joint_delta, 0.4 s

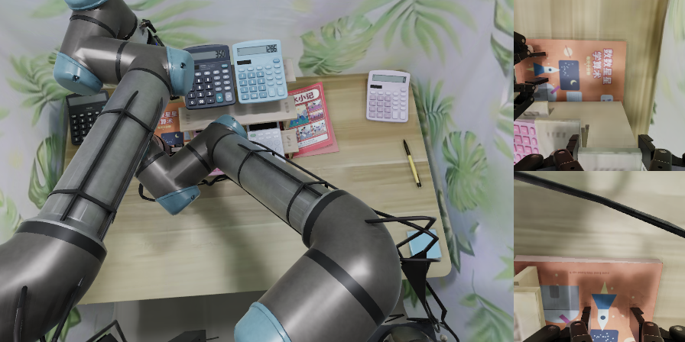R joints 128 -47 81 -138 -101 35, 557 245 29, 31 1 -95, -4 100 0, 44. L joints 75 -63 81 -113 -104 72, 682 188 167, 1 -26 -97, 100 4 0, 66. Camera 192 27 922, 31 -3 -95, -9 -100 0

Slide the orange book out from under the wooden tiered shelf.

R499502498501500500499 L496499494508505497460
